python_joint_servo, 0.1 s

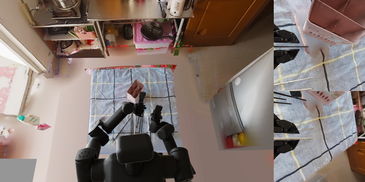R joints 11 -14 14 -124 -56 48 -65, 400 -196 52, 61 -20 -77, -32 -95 0, 18. L joints -36 5 -49 -80 88 55 71, 460 -58 41, 39 -9 -92, -24 -97 -1, 18. Camera 38 -23 1377, 39 0 -92, -3 -100 -1
right.servo_j([0.196, -0.237, 0.240, -2.168, -0.974, 0.830, -1.129])
right.gripper.move(0.018)
left.servo_j([-0.637, 0.083, -0.860, -1.403, 1.538, 0.968, 1.243])
left.gripper.move(0.018)

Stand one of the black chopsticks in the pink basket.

right.gripper.move(0.017)
left.servo_j([-0.691, 0.107, -0.949, -1.370, 1.581, 0.897, 1.211])
